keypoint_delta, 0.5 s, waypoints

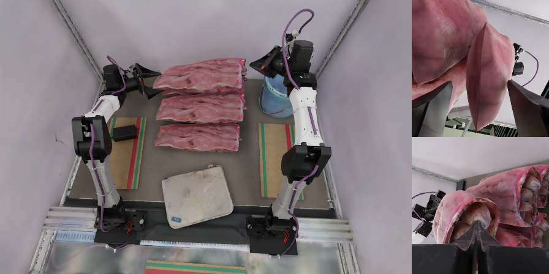R 182 624 645, -53 31 79, 63 76 13, 0. L -206 748 667, 88 13 45, 0 -96 28, 75. Camera 968, 0 88 47, 100 0 0

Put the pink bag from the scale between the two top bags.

R500500500500501500500501500 L498497499503500493502493501
